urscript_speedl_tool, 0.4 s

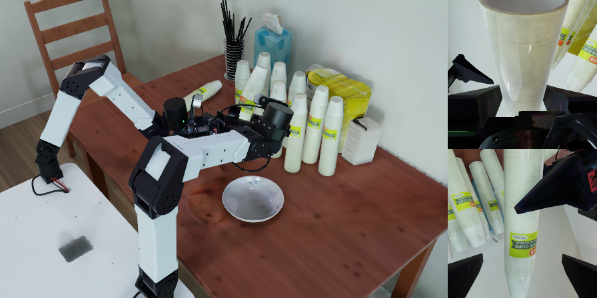R 70 699 978, -15 25 96, -93 -36 -5, 85. L 46 764 1033, 99 -11 2, 2 34 94, 48. Camera 988, 0 64 77, 100 0 0

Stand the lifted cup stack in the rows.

speedl(in_tool([0.000, 0.000, 0.000, 0.00, 0.00, 0.00]), a=5) # right
rq_move(6) # right
speedl(in_tool([0.010, -0.026, -0.006, 0.04, -0.04, 0.02]), a=5) # left
rq_move(173) # left
